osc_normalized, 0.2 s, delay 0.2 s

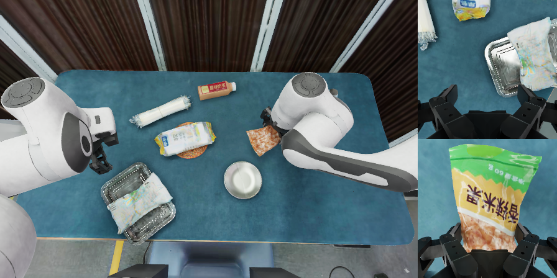R 540 -219 88, 8 -2 -100, -77 -63 -5, 73. L 416 307 192, 0 0 -100, -94 -34 0, 85. Camera 207 -3 843, 37 1 -93, 3 -100 -1

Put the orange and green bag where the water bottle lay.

[0.010, -0.008, -0.138, 0.006, 0.004, -0.003, 0.22, 0.000, 0.000, 0.000, 0.000, 0.000, 0.000, -1.00]
